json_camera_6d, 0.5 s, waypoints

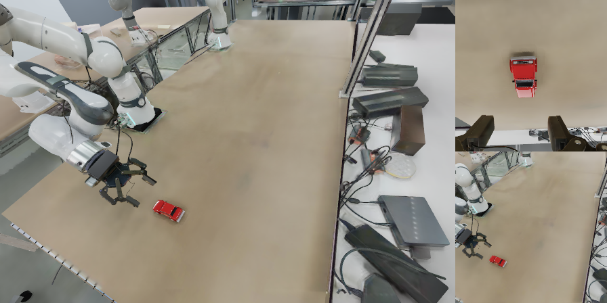R -267 142 629, 75 61 25, 42 -73 54, 65. Camera 647, -11 -65 -75
{"arm": {"position": [-0.267, 0.142, 0.629], "rotation": [-0.510, 0.298, 0.807, 0.420, -0.733, 0.536], "gripper": 0.065}}

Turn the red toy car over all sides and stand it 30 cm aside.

{"arm": {"position": [-0.271, 0.136, 0.632], "rotation": [-0.556, 0.288, 0.780, 0.407, -0.724, 0.557], "gripper": 0.065}}
